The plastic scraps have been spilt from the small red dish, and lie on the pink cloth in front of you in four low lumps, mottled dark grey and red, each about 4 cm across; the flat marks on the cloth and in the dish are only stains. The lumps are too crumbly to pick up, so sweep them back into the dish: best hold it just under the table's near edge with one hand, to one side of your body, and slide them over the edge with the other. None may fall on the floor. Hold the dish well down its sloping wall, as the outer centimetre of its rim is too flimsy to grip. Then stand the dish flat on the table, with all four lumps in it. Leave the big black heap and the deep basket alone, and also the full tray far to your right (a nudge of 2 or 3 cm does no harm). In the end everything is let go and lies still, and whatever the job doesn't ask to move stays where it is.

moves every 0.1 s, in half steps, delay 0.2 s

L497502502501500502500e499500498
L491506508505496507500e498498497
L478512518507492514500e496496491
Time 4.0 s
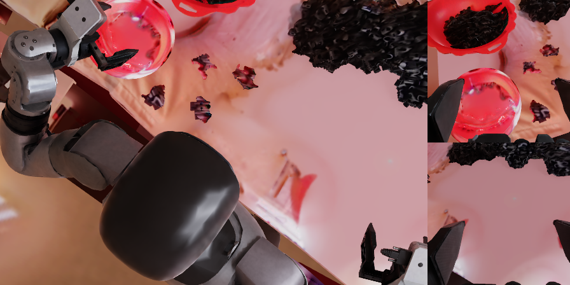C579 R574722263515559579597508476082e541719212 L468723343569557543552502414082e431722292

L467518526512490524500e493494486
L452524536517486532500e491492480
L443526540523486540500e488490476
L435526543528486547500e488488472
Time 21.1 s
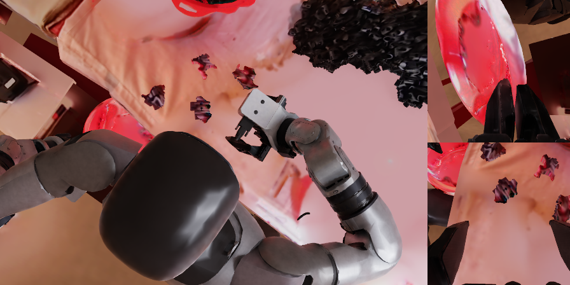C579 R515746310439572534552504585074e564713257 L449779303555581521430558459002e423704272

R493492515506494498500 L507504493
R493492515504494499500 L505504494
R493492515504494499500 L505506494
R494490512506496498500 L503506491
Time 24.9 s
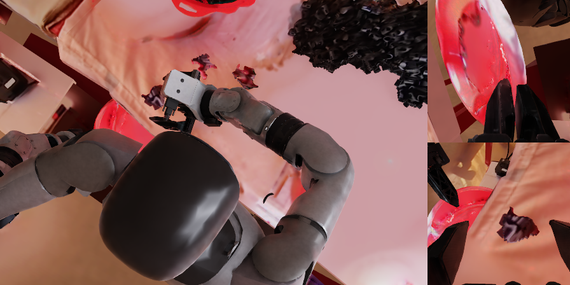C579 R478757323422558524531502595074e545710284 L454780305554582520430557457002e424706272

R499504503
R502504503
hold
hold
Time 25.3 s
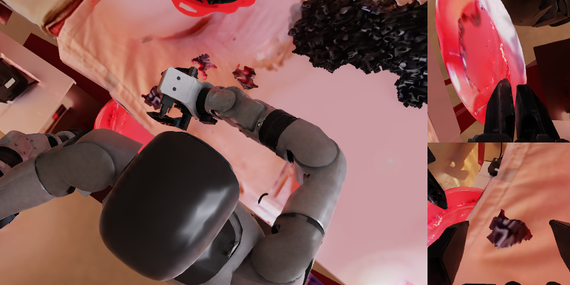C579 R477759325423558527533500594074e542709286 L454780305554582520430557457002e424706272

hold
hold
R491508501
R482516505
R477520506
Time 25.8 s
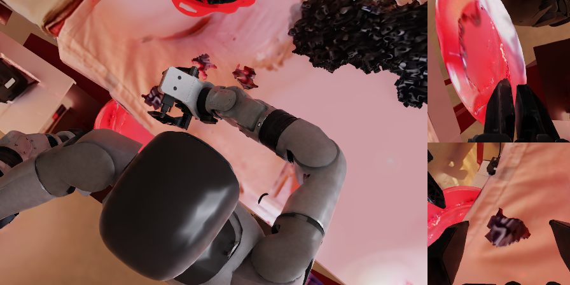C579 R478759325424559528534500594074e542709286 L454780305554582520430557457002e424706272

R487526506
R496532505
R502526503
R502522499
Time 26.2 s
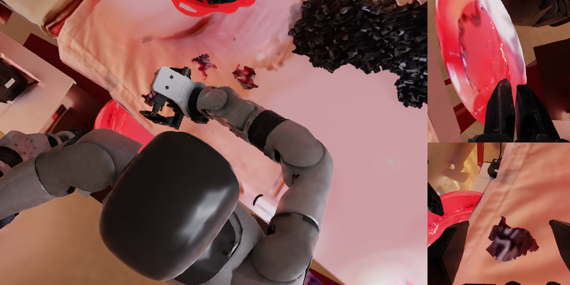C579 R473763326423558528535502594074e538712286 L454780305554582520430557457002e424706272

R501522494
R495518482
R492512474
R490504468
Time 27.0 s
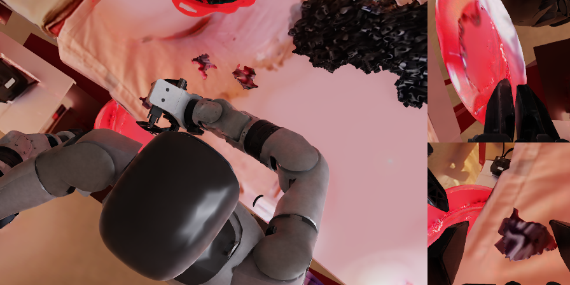C579 R472766321423558528535501593074e537715285 L454780305554582520430557457002e424706272

R488504462
R488504462
R488504462
R488502462
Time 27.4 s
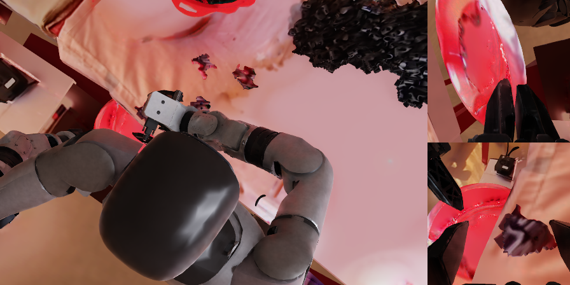C579 R470767316424558528536501593074e539715284 L454780305554582520430557457002e424706272

R491502462
R490502461
R490504461500496500500
R488502462
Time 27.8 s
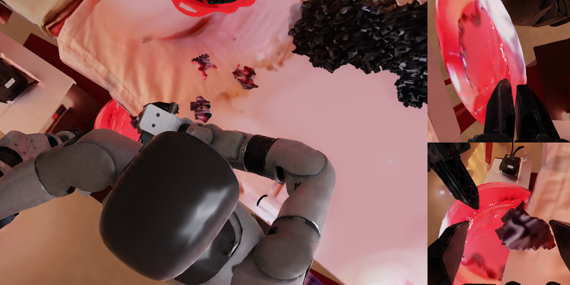C579 R468767311424558528536501593074e540716283 L454780305554582520430557457002e424706272

R490502461502492499500
R490502461502492499500
R490502461502490499500
R492502464500492500500
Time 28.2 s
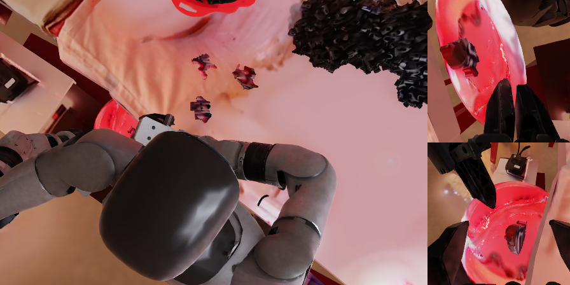C579 R466767305423558527534501594074e540717282 L454780305554582519430557457002e424706272

R493498473500494500500
R495492479
R498482487
R501472494
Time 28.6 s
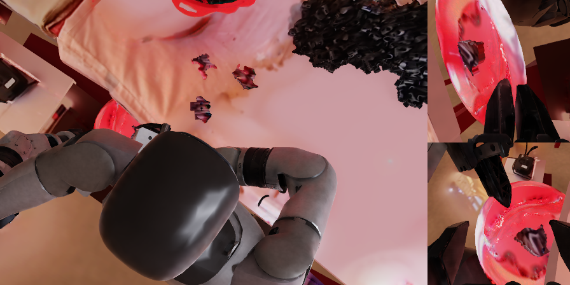C579 R465766300423558524531501595074e540717282 L454780305554582519430557457002e424706272

R500466500
R497466499
R498466501
R499466503
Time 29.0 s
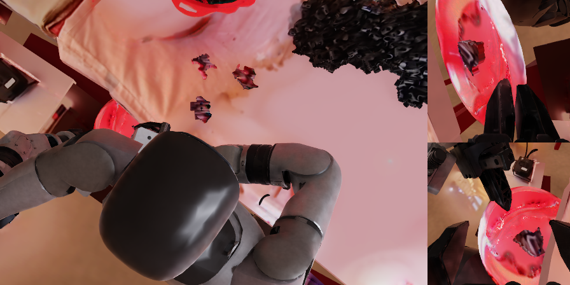C579 R465762300423559524530500595074e542714283 L454780305554582519430557457002e424706272

R501464504
R501466504
R502466506
R501472504
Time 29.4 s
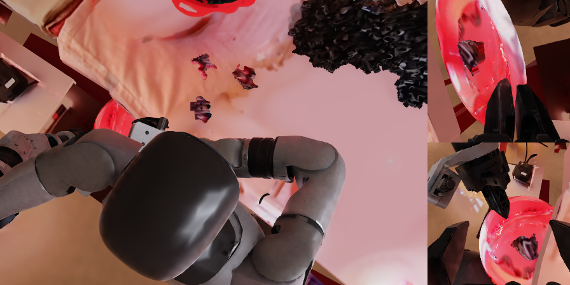C579 R465757301422558523529500596074e543711285 L454780305554582519430557457002e424706272

R498482501
R499492498
hold
hold
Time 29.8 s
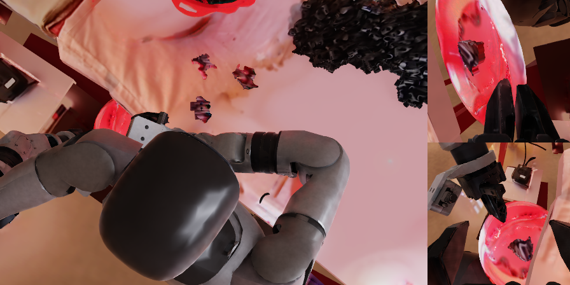C579 R465752302422558523529501596074e543708286 L454780305554582519430557457002e424706272

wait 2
R510500525500514500500e502500499
R540512589498548501500e507502495
R595524661498592501500e511506492
R652532698499622503500e515508487
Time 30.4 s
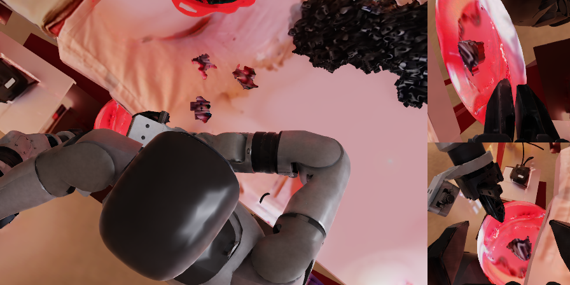C579 R465752302422558524531501595074e544708286 L454780305554582519430557457002e424706272

R682530681501624502500e515508487
R654520624502594499500e510506490
R587512559501548497500e505504494
R534504520502518499500
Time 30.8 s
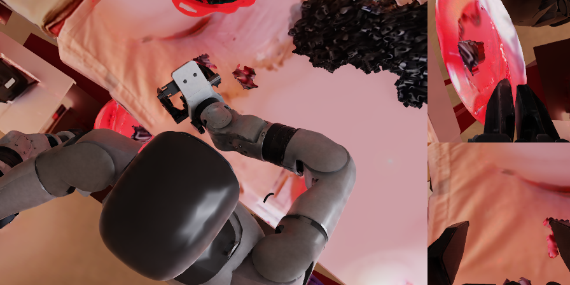C579 R490758335456559568585501553074e546709284 L454780305554582519430557457002e424706272

R509500506
R505498504
R502498503
R502498503
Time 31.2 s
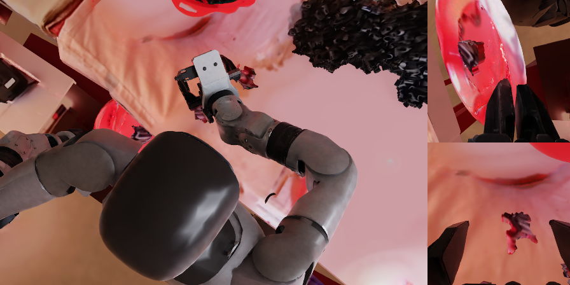C579 R497759340467559573591501541074e547710283 L454780305554582519430557457002e424706272

hold
R500508510500504500492 L499500498
R497518517500506500492 L499500496
R499524523500510500495 L500498493
R497518517500506500500 L501498494
R501522512 L502498496
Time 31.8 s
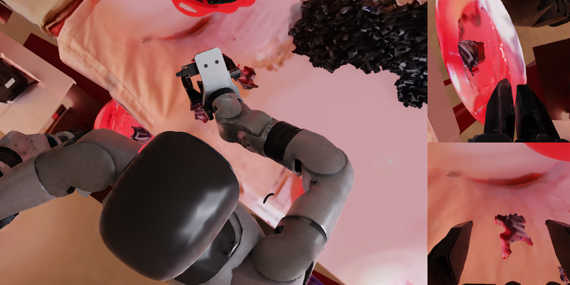C579 R498761342470559575593501537067e545711283 L454780304554582519429557458002e424706272

R498528504 L502498496
R498524501 L501498494
R493518497 L504498495
R485514493 L504498495
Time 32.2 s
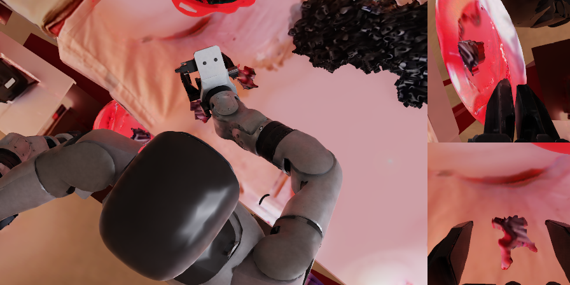C579 R498764344471559575594502534067e542714283 L454780304554582519429557457002e424706271

R475512488501494497500 L504498495
R469506487501494497500 L501500494
R467504484501492497500 L501500494
R467504484501492497500 L501498494
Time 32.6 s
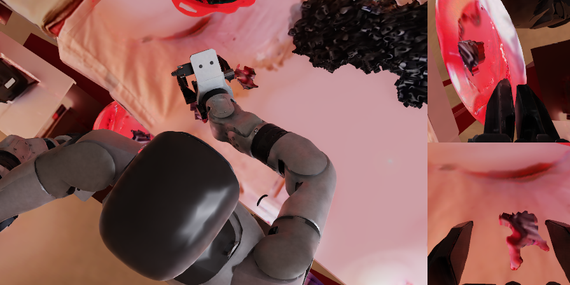C579 R495766343471559575594502535067e540715283 L454780303554582519429557457002e424705271

R467506481501492497500 L501498494
R464506479499490498500 L504498495
R464504479499490498500 L504498495
R464504479501488497500 L501498494
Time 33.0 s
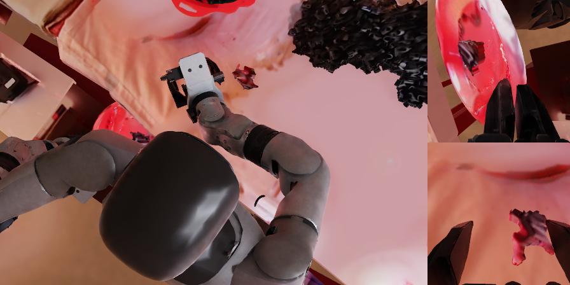C579 R490766341469559575593501537067e537716283 L453780302554582519429556457002e424705270

R473504482501490497500 L502500496
R473504482501490497500 L502500496
R468504478500488500500 L502500496
R464504476500486500500 L502498496
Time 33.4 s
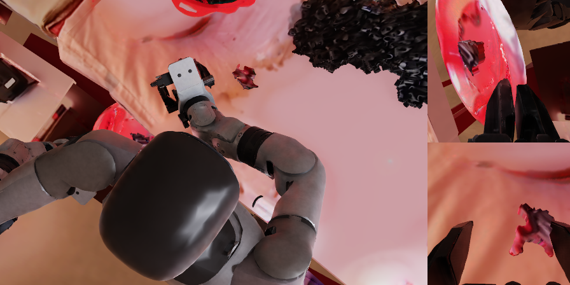C579 R486766339466559574591501541067e536716284 L453780301554582519429557457002e424704270

R463506475499486498500 L502498496
R472504481499488498500 L502498496
R472504478499486498500 L502500496
R471504476500484500500 L502500496
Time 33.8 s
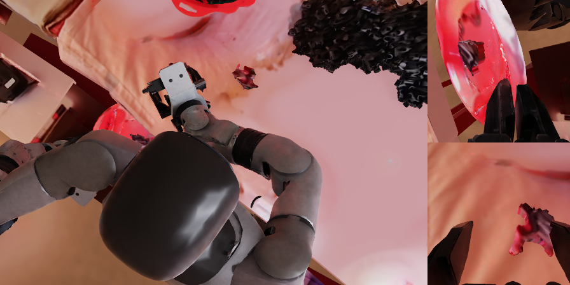C579 R481767336462559572589501546067e534717284 L453780301554582519429557457002e424704269

R466504472502480499500 L502500496
R463502472502480499500 L502498496
R470502477502484499500 L502498496
R472502478501484497500 L502500496
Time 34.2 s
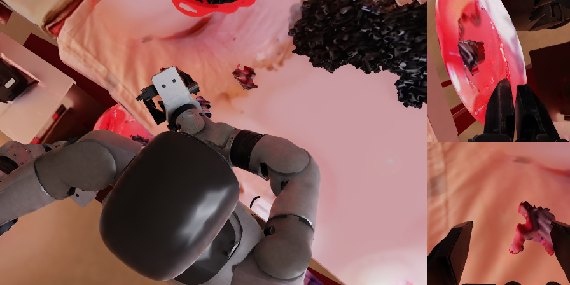C579 R478767333457559569585501552067e534717284 L453780300554582519429557458002e424704269

R472502473499480498500
R467504470499476498500 L502500496
R466504468500476500500
R476504475502484499500
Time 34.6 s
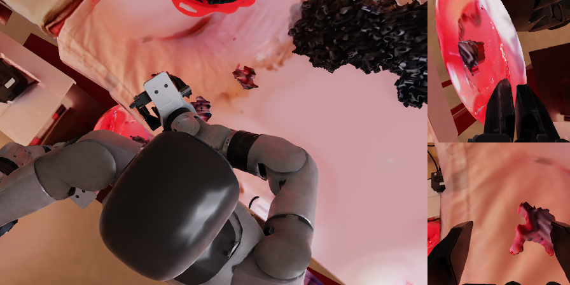C579 R474767331453559566581501558067e533717284 L453779300554582519430557458002e424704269

R477502474502482499500
R473502468501478497500 L499498498
R470502465499474498500
R469504463499474498500 L499500498
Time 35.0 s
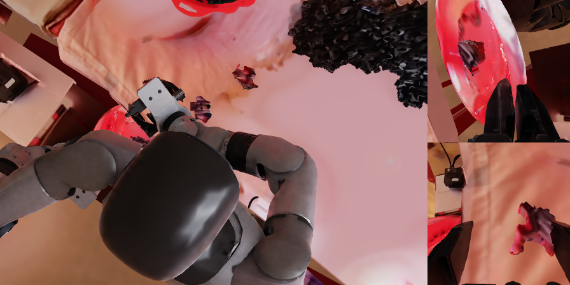C579 R471767328447558561576501565067e533717284 L454779299554582520430557457002e424704268

R478504472500482500500
R479504470502482499500
R479502466500478500500
R475502461500474500500
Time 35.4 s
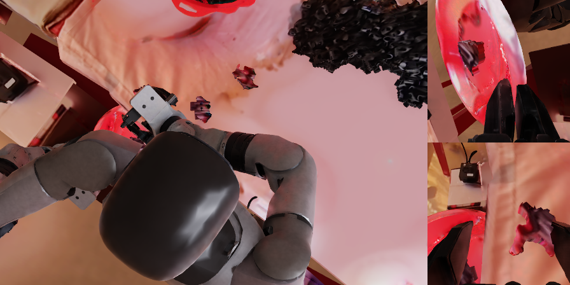C579 R467767323440559554567501574067e532716285 L453779299554582519430557457002e424704268

R475502461500474500500
R478502462502474499500
R479502459500474500500
R480502458500474500500
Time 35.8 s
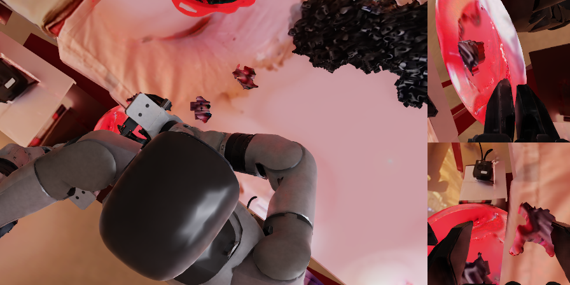C579 R464767318433558546557501582067e532715286 L453779299554582520430557457002e424704268

R480502458500474500500
R483502458500474500500
R485502457500474500500
R484500455500472500500
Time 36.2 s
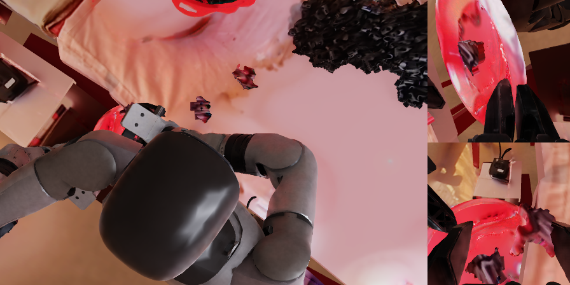C579 R462767313428558538547501588067e532714286 L453779299554582519430557457002e424704268

R488500465500478500500
R490496475500484500500
R492492481500488500500
R497484492500492500500
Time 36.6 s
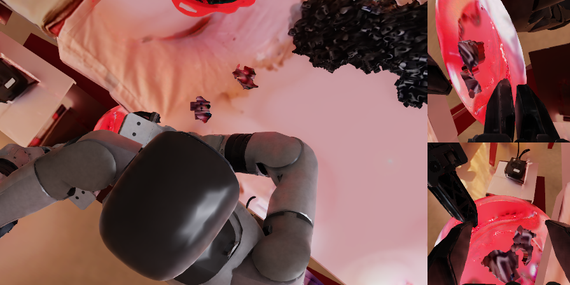C579 R460767307423558527534501594067e532713287 L453779299554582520430557457002e424704268

R498480501
R499478506
R502480506
R499484503
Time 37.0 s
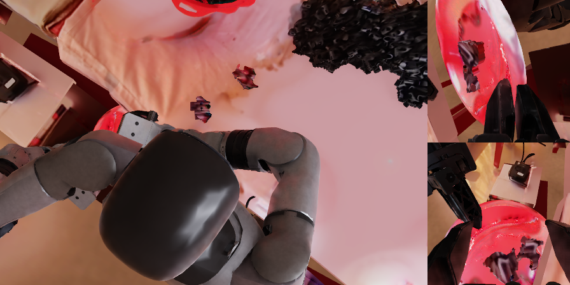C579 R460764307422558525530499595066e533711288 L453779299554582520430557457002e424704268

R499486503
R502488506
R502488506
R501490504
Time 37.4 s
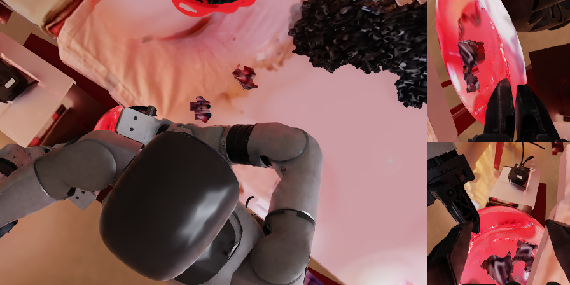C579 R460761308422558524529499596066e533709289 L453779299554582519430557457002e424704268

R501490504
R501490504
R502492503
R501494502
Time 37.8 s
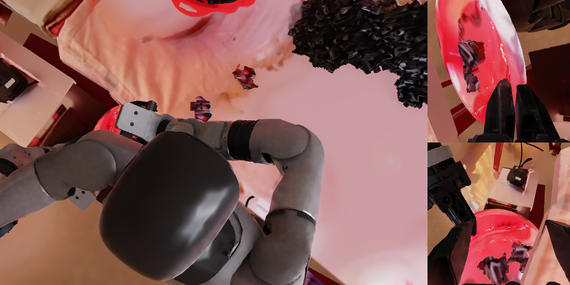C579 R460758310422558524529499596066e534707290 L453779299554582519430557457002e424704268

R501494502
R501494502
R501494502
R499496503
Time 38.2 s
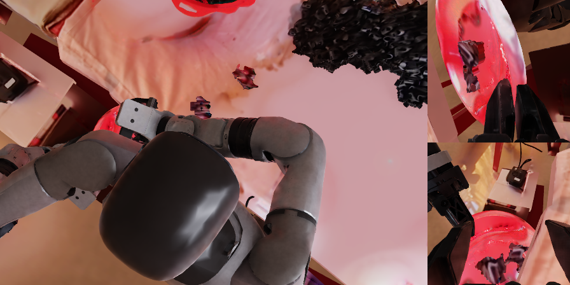C579 R460757311422558524529500596066e534706290 L453779299554582519430557457002e424704268

R499496503
R502496503
R502494503
R502494503
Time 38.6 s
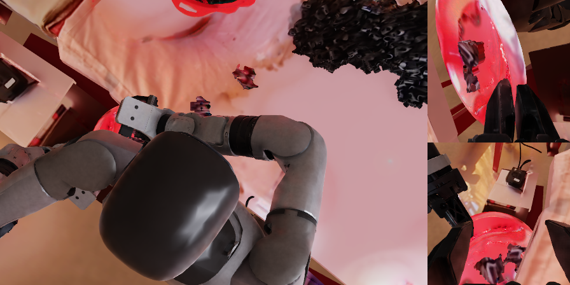C579 R460756311422558524529500596066e534705291 L453779299554582519430557457002e424704268

R499494503
R501494504
R502496503
hold
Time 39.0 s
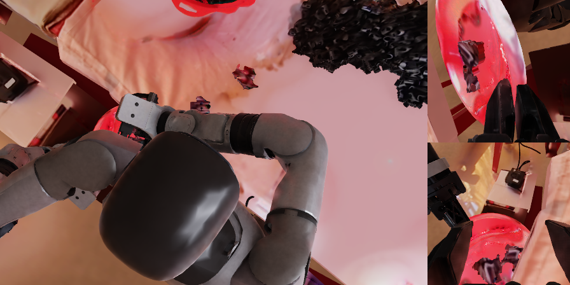C579 R460755312422558523529500596066e535704291 L453779299554582520430557457002e424704268

hold
hold
hold
R503502501e500500500
R506500505502496499500e503498501
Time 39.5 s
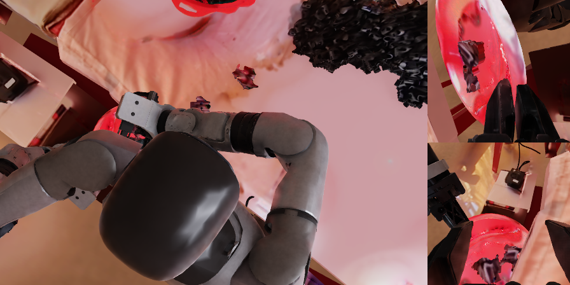C579 R461754312422558523529500596066e535704291 L453779299554582520430557457002e424704268

R515500511505490497500e507496500
R528500519510482493500e513494498
R539502524512476489500e518492497
R550508523511472485500e519492496
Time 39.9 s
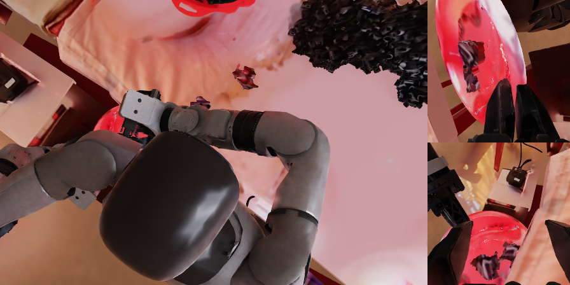C579 R462755313422558521526500597066e536703291 L453779299554582520430557457002e424704268

R565512523511472480500e522490497
R579516523509470474500e524488496
R592518521506470469500e524488496
R600518518503472466500e523488494
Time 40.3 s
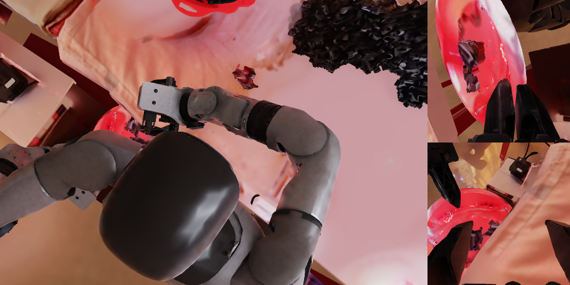C579 R472756317424564512510494599066e539702290 L453779299554582520430557457002e424704268

R608518515499476464500e523488494
R610516511497480463500e520488494
R605512507495484465500e518488495
R593508504494486467500e514490495
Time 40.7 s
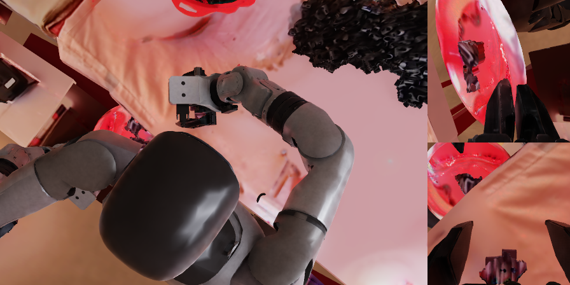C579 R489759319437577500493494600066e544700289 L453779299554582520430557457002e424704268

R574506502495490475500e510492498
R551504503497494482500e506494498
R529502504499498488500e503496501
R515502504500498493500
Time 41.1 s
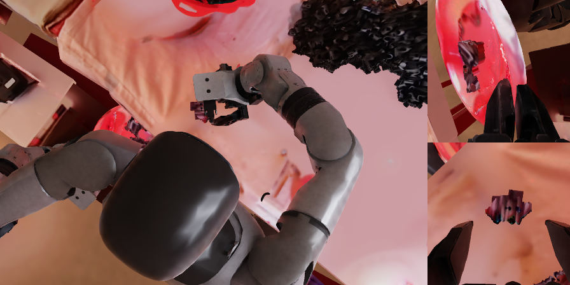C579 R504761319450586492485500599066e546699289 L453779299554582519430557457002e424704268

R511500505
R509500506
R505500504
R505500504
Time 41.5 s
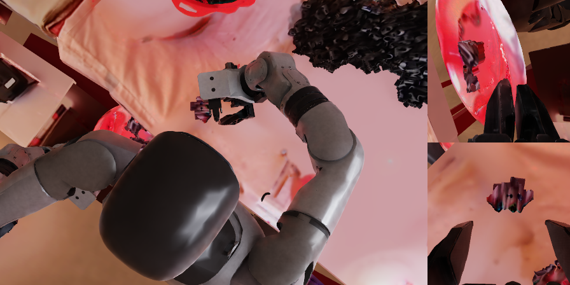C579 R506761319453588491484502599066e546698288 L453779299554582519430557457002e424704268

R504500502
hold
hold
hold
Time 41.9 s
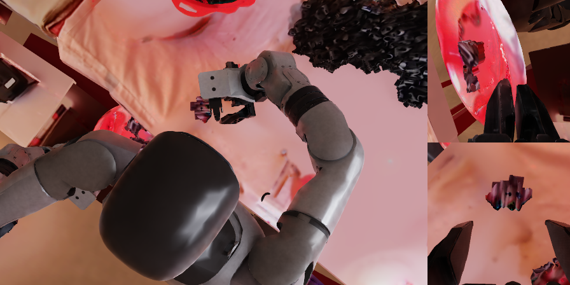C579 R506761320453588491484501599066e546698289 L453779299554582519430557457002e424704268

R501514502500500500460 L505500504
R502524503500500500460 L507502510
R503528505500500500472 L508502511
R502528503500500500491 L510502510
R497526499 L510502510
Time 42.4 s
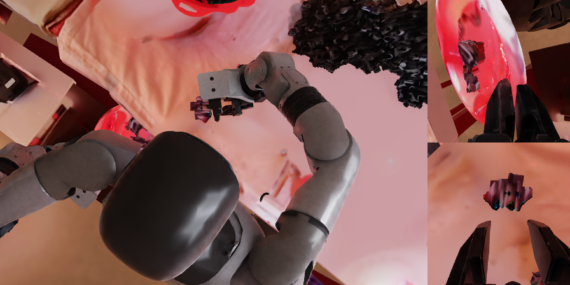C579 R506763320453588491484501599030e545700289 L454780300554582519429557458002e424704269

R488518496 L511500512
R477510494 L510500510
R471506493 L510500510
R468504493 L510500510
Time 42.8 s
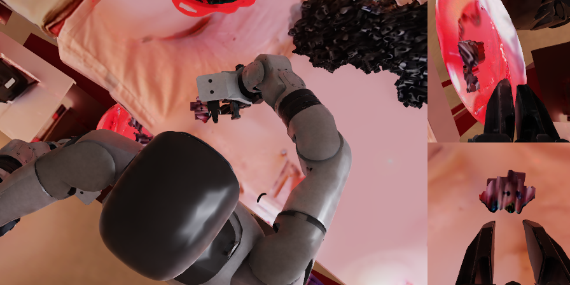C579 R505766321453588492483501599025e543703289 L455780302554582520429557458002e424706269

R468502493499498503500 L510500510
R465500492 L510500510
R464498493 L510500510
R474498494 L507500507
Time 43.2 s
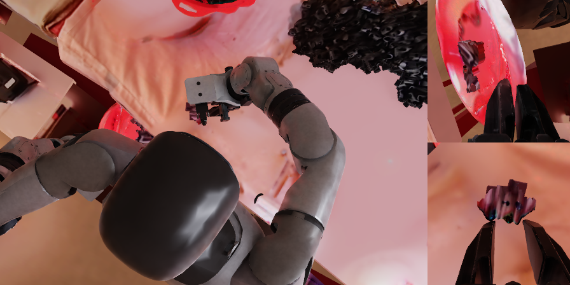C579 R500767320454588491482500598025e541703289 L456781303554582520429556458002e424707270

R474498494498500504500 L507500507
R468498493497500507500 L506500508
R464498493497500507500 L506500508
R461498493497500507500 L506500508
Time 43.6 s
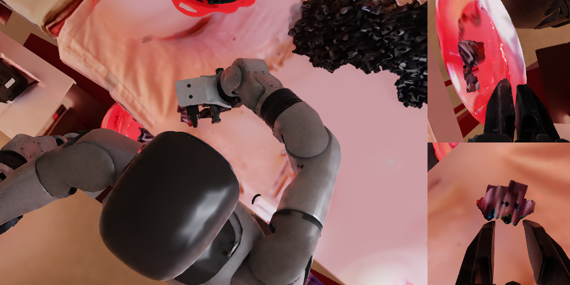C579 R497767319454588491481500598025e539703290 L457781304554582520429557458002e425708271

R475500495 L505500507
R474500494 L503498505
R468500493496502505500 L503498505
R464500491496500505500 L506500505
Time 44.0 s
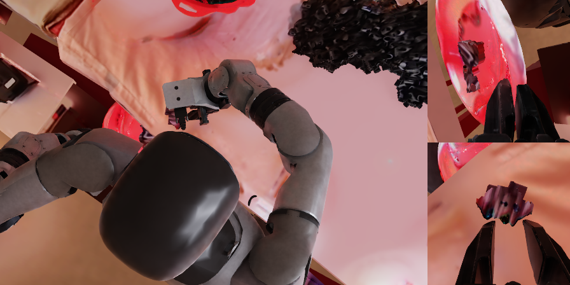C579 R491767318452587490479500598025e536704291 L458782306554582520429557458002e425708271

R462500490497500507500 L507500507
R473500492496500505500 L505498507
R475500493496502505500 L503498505
R469500490496500505500 L503498505
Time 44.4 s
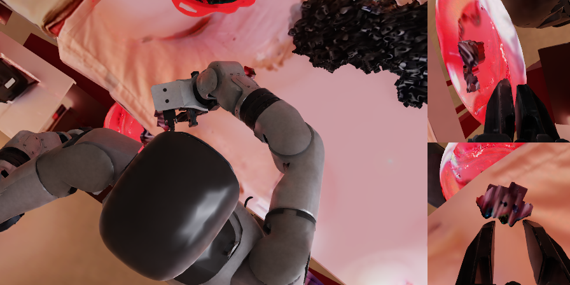C579 R486767317451587489477500597025e533704291 L458782306554582520429557458002e425709272

R463500489496500505500 L505498507
R460500489496500505500 L505498507
R473500492496502505500 L503498505
R475500493496502505500 L502498503
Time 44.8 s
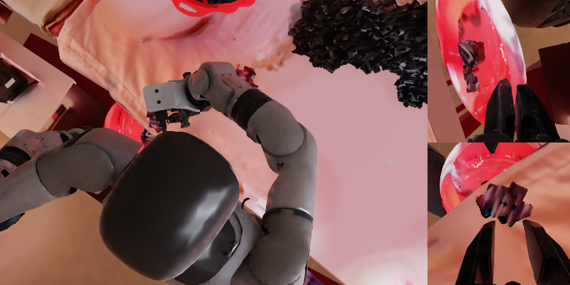C579 R482767316451586489477499597025e531705291 L459782307554582520429556458002e425709272

R466500490495502506500 L502498503
R463500489496502505500 L503498505
R462500487496500505500 L502500503
R474500491496502505500
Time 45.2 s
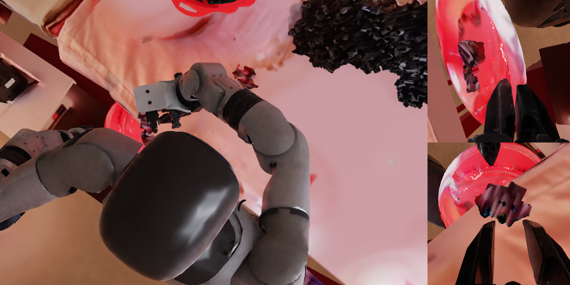C579 R477767316450586489477499597025e527706291 L459782307554582520429557458002e425709272

R474500491496502505500
R468500486496500505500
R465500488
R461500486495502503500
